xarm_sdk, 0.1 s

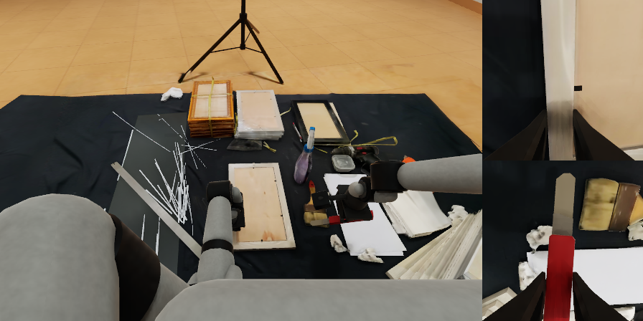R 432 -245 145, 7 -1 -100, 100 -1 7, 23. L 461 80 24, 15 -13 -98, 4 -99 13, 23. Base. Camera 64 60 751, 70 -1 -71, 0 -100 1
right.set_servo_cartesian([432.1, -245.2, 145.2, 175.8, 0.4, 89.1])
right.set_gripper_position(217)
left.set_servo_cartesian([461.0, 80.4, 23.8, 172.3, -8.2, 3.2])
left.set_gripper_position(213)
base.move(0.0, 0.0, 0.0)

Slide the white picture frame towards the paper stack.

right.set_servo_cartesian([432.0, -245.0, 145.1, 175.8, 0.3, 89.1])
right.set_gripper_position(0)
left.set_servo_cartesian([458.1, 78.0, 21.9, 171.8, -7.7, 3.4])
left.set_gripper_position(110)
